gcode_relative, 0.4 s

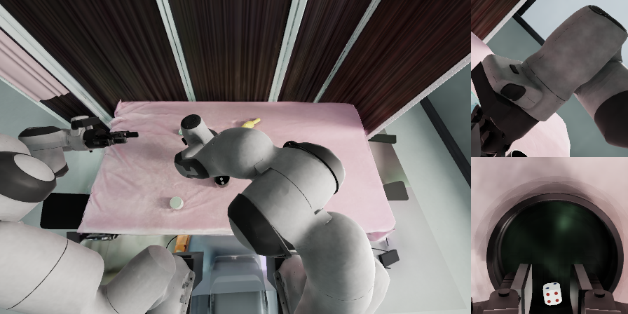R 487 144 38, 0 0 -100, 62 -79 0, 23. L 487 399 263, 5 -100 1, -70 -3 71, 85. Camera 119 -5 877, 42 0 -91, 0 -100 0

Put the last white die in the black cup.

T1 G91 G1 X-1.8 Y-1.8 Z-3.0 A0.0 B0.0 C0.0 S23.6
T2 G91 G1 X0.0 Y0.0 Z0.0 A0.0 B0.0 C0.0 S84.5
